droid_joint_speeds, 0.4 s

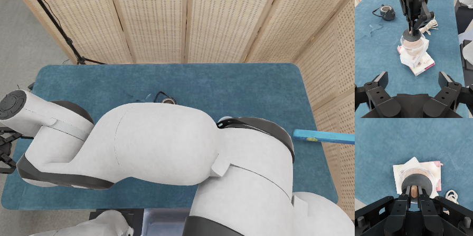R joints 36 29 32 -100 -18 124 -11, 292 338 181, 0 0 -100, 65 -76 0, 10. L joints 12 -3 49 -137 -26 98 105, 256 493 215, 15 -69 -71, -98 -22 0, 85. Camera 140 -3 854, 37 2 -93, 5 -100 0

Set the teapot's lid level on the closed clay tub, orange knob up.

[0.00, 0.06, -0.01, -0.04, -0.05, 0.09, 0.03, 1.00, 0.00, 0.00, 0.00, 0.00, 0.00, 0.00, 0.00, 0.00]
